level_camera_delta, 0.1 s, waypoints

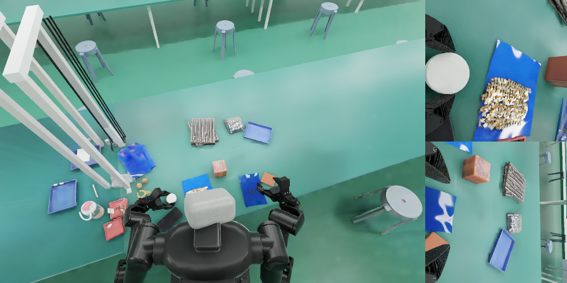R 300 1130 466, -27 56 78, 95 2 31, 92. L -265 1356 427, 59 71 39, 55 1 -83, 64. Camera 1375, 0 84 54, 100 0 0

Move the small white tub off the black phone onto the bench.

L500504499500500500459
